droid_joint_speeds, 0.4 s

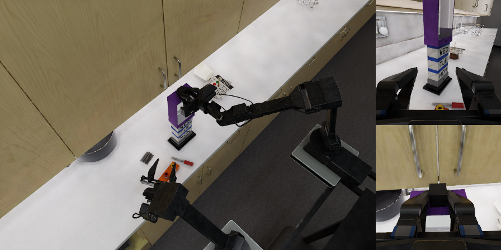R joints 47 21 3 80 -49 -65, 516 12 383, 98 -5 -18, -5 -100 -1, 27. L joints 18 42 34 77 -94 -12, 404 213 196, 51 -86 11, -86 -51 0, 64. Camera 29 487 1264, 35 -37 -86, -71 -70 1

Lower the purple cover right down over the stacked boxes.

[-0.02, 0.08, 0.12, -0.22, 0.03, 0.27, 0.76, 0.00, 0.00, 0.00, 0.00, 0.00, 0.00, 0.00]
